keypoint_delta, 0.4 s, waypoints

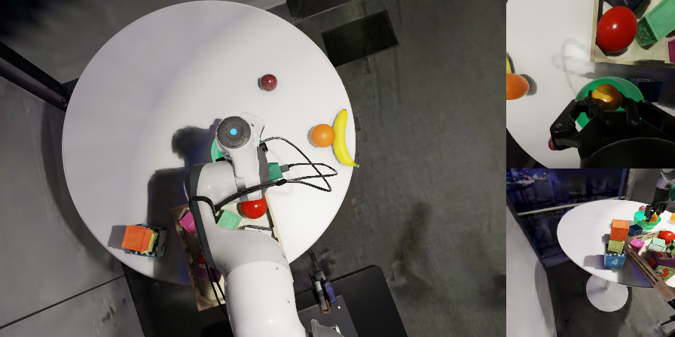R -32 1088 161, 3 100 -2, -94 2 -35, 59. Camera 1160, 0 99 13, 100 0 0

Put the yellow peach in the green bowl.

R499509501507502509476498497
